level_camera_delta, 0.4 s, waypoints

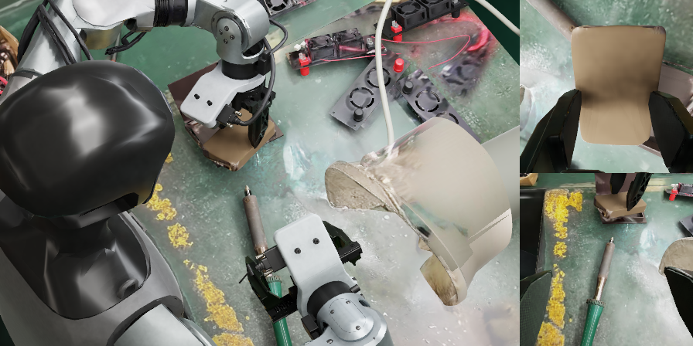R 30 807 260, -37 57 73, 89 -2 46, 81. L -28 920 456, -5 92 -38, -79 20 58, 48. Camera 998, 0 92 40, 100 0 0

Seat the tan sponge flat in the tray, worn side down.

R500502498499501502501 L503514516532552497499
